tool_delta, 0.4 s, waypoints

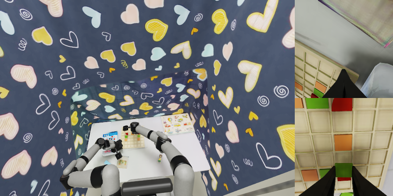R -120 1130 608, -4 100 8, -5 -8 100, 23. L -238 1146 468, 35 92 17, -85 39 -35, 0. Camera 1164, -1 74 68, 100 1 0

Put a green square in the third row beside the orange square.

R506500506499500500496 L503503502498500498501
